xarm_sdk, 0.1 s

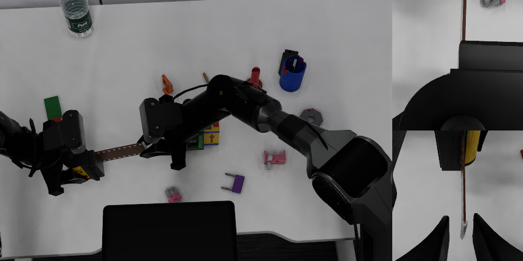R 276 87 139, -9 70 -71, 99 13 0, 21. L 262 221 97, 7 -50 -86, -99 -14 0, 49. Camera -193 17 1144, 45 -2 -89, -5 -100 0
right.set_servo_cartesian([276.1, 87.5, 139.2, 179.8, -44.7, 97.7])
right.set_gripper_position(178)
left.set_servo_cartesian([261.8, 220.8, 97.2, -179.8, -30.6, -82.2])
left.set_gripper_position(416)

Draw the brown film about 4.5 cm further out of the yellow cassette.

right.set_gripper_position(145)
left.set_servo_cartesian([261.6, 220.9, 97.1, -179.8, -30.5, -82.3])
left.set_gripper_position(316)
